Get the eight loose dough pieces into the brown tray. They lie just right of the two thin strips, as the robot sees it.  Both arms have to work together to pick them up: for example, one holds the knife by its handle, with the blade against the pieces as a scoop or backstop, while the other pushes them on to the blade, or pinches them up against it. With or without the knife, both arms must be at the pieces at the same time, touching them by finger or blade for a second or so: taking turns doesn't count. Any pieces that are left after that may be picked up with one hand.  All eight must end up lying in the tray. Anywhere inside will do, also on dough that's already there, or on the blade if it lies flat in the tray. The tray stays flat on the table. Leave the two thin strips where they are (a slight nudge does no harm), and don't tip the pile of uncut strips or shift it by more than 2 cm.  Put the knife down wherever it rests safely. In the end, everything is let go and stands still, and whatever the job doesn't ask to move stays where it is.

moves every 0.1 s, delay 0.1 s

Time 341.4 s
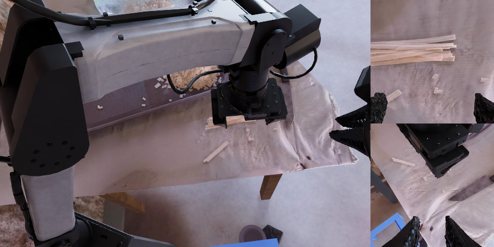C561 R541598294434562541554501584025 L511624311498600499600502502079

L517507504502501495500
L518507503502501495500
L518506503502501495500
L518507503502501495500
L516505504502501495500
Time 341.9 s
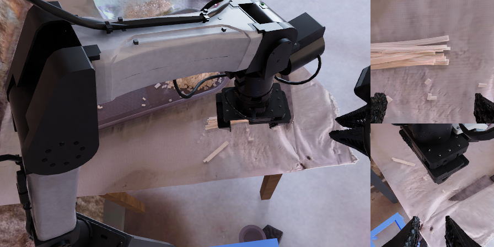C561 R541598294434562541554501584025 L513628311498600499600502501079

L515502504503500495500
L514500505503500495500
L513500504502500496500
L512500504502500496500
L511499504502500496500
